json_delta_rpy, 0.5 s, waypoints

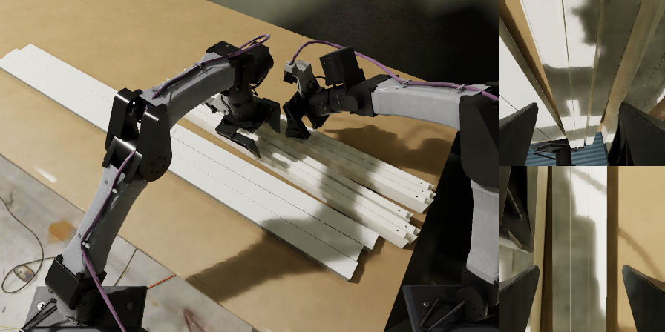R 433 -63 74, 40 63 -67, 84 -54 0, 84. L 377 18 68, 2 -23 -97, 80 -58 15, 83. Camera -165 60 747, 57 0 -82, 0 -100 0

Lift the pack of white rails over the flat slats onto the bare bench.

{"right": {"position": {"x": -0.2, "y": 0.1, "z": -44.2}, "rotation": {"roll": 0.1, "pitch": -0.2, "yaw": 0.2}, "grip": 0.94}, "left": {"position": {"x": 3.1, "y": -1.7, "z": -42.8}, "rotation": {"roll": 0.0, "pitch": -0.3, "yaw": -0.5}, "grip": 0.94}}
